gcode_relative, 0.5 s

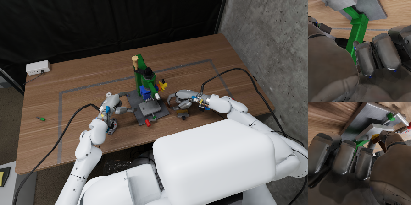R 428 -111 89, -6 64 -77, -100 -9 0, 10, tips -57 -154 228, -56 -173 230, -30 -144 134, -9 -147 131, 10 -154 122. L 460 96 153, 10 -65 -76, 98 18 -3, 81, tips -72 122 224, -73 219 225, -30 153 127, -9 155 124, 10 161 115. Camera -82 119 993, 52 -14 -84, -27 -96 0

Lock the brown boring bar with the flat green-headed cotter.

T1 G91 G1 X37.8 Y71.9 Z-15.1 A18.3 B1.9 C0.0 S0.0
T2 G91 G1 X0.0 Y0.0 Z0.0 A0.0 B0.0 C0.0 S83.2
